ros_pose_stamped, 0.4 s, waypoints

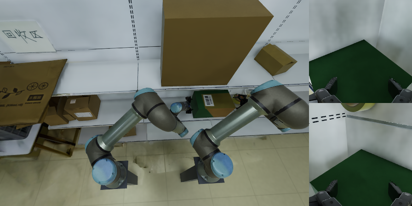R 539 -698 709, 53 51 -68, -79 0 -62, 88. L 540 -318 709, 46 -63 -63, 81 0 59, 88. Camera -87 43 1757, 53 -2 -85, -5 -100 -1
right_pose: {position: {x: 0.5388, y: -0.6976, z: 0.7092}, orientation: {x: -0.705, y: 0.585, z: -0.047, w: 0.398}}
right_gripper: {position: 0.0876}
left_pose: {position: {x: 0.5397, y: -0.3181, z: 0.7091}, orientation: {x: 0.707, y: 0.561, z: -0.018, w: 0.430}}
left_gripper: {position: 0.0876}

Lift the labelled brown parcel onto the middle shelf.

right_pose: {position: {x: 0.4197, y: -0.6922, z: 0.6250}, orientation: {x: -0.682, y: 0.615, z: -0.065, w: 0.392}}
left_pose: {position: {x: 0.4547, y: -0.1999, z: 0.6453}, orientation: {x: 0.719, y: 0.543, z: -0.013, w: 0.433}}
